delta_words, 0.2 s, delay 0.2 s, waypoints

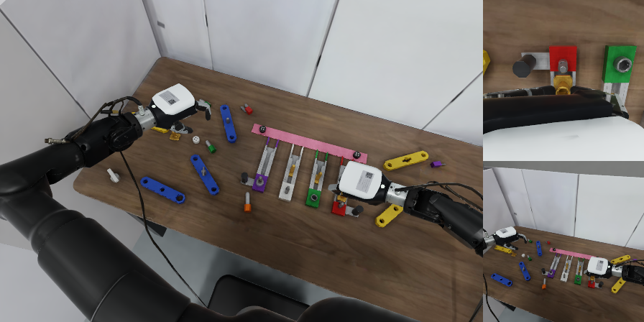R 294 766 273, 0 100 0, -95 0 31, 18, tips -45 139 167, -42 171 164, -39 122 101, -55 121 97, -76 122 92. L -122 673 449, 36 93 2, 80 -32 51, 48, tips 31 123 178, 29 188 176, 27 120 107, 46 120 106, 67 124 106. Camera 807, 0 90 44, 100 0 0

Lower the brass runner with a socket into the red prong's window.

R left 2 down 10 near 2 tipnear 1 ccw 1 close 18t500500500i500500500 L left 3 up 1 away 1 tipaway 0 close 3t500500500
